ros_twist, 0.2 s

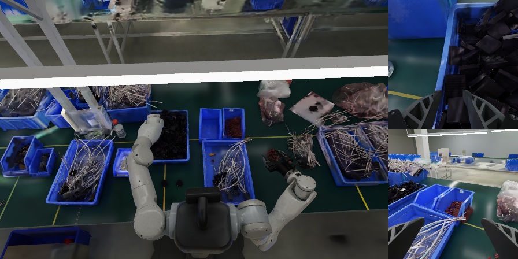R 359 -401 275, 88 37 -28, 39 -92 1, 82. L 669 304 110, 43 21 -88, 12 -98 -17, 31. Camera -157 36 1321, 56 -2 -83, -4 -100 -1

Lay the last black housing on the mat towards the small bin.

right_twist: {linear: {x: 0.000, y: 0.000, z: 0.000}, angular: {x: 0.00, y: 0.00, z: 0.00}}
right_gripper: {position: 0.082}
left_twist: {linear: {x: 0.008, y: 0.000, z: -0.022}, angular: {x: -0.05, y: 0.02, z: 0.07}}
left_gripper: {position: 0.032}
